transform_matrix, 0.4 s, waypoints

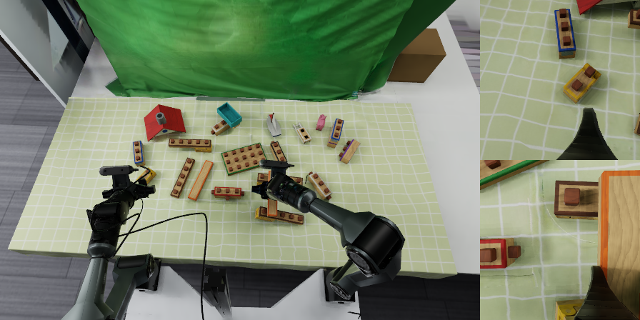R 260 -95 84, 28 0 -96, -1 -100 -1, 31. L 238 336 157, 66 10 -74, 16 -99 1, 45. Camera -83 -6 977, 45 3 -89, 5 -100 0
right matrix: 0.959 -0.011 0.284 0.260 -0.012 -1.000 0.003 -0.095 0.284 -0.006 -0.959 0.084; gripper: 0.031
left matrix: 0.730 0.162 0.664 0.238 0.126 -0.987 0.103 0.336 0.672 0.009 -0.741 0.157; gripper: 0.045

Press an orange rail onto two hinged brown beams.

right matrix: 0.958 -0.006 0.286 0.259 -0.007 -1.000 0.000 -0.095 0.286 -0.002 -0.958 0.081; gripper: 0.000
left matrix: 0.730 0.162 0.664 0.238 0.126 -0.987 0.103 0.336 0.671 0.009 -0.741 0.157; gripper: 0.046
